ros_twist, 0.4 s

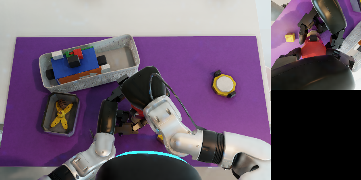R 286 24 107, 4 4 -100, 62 78 5, 56, tips -32 47 137, -33 111 128, -56 41 57. L 285 19 72, 38 -92 -13, 92 38 -2, 54, tips 7 52 133, 7 116 137, 44 42 57. Camera 13 6 855, 37 4 -93, 8 -100 -1

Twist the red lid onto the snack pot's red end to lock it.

right_twist: {linear: {x: 0.000, y: 0.000, z: 0.000}, angular: {x: 0.00, y: 0.00, z: 0.00}}
right_gripper: {position: 0.011}
right_thumb: {thumb_x: 0.000, thumb_y: 0.000, thumb_z: 0.000}
right_index: {index_x: 0.000, index_y: 0.000, index_z: 0.000}
right_middle: {middle_x: 0.000, middle_y: 0.000, middle_z: 0.000}
left_twist: {linear: {x: -0.001, y: 0.002, z: 0.000}, angular: {x: 0.00, y: 0.00, z: 0.01}}
left_gripper: {position: 0.084}
left_thumb: {thumb_x: 0.010, thumb_y: -0.028, thumb_z: 0.000}
left_index: {index_x: 0.004, index_y: 0.027, index_z: 0.000}
left_middle: {middle_x: 0.000, middle_y: 0.000, middle_z: 0.000}
